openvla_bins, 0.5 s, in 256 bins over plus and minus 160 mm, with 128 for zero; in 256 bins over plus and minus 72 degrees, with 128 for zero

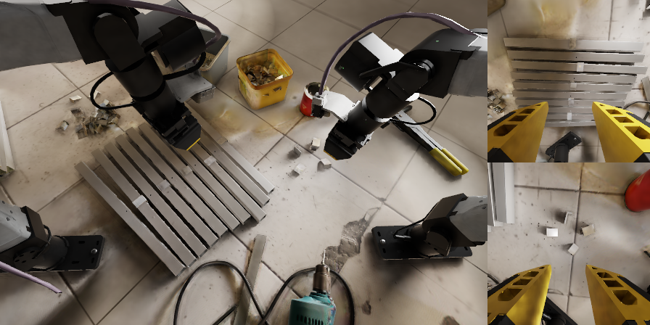R 210 -45 529, -17 38 91, 60 -69 40, 46. L -134 -66 473, 8 37 92, 71 63 -32, 61. Camera 547, 1 -49 -87

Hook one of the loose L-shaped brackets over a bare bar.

129 128 128 128 128 128 121 127 130 132 128 128 128 161
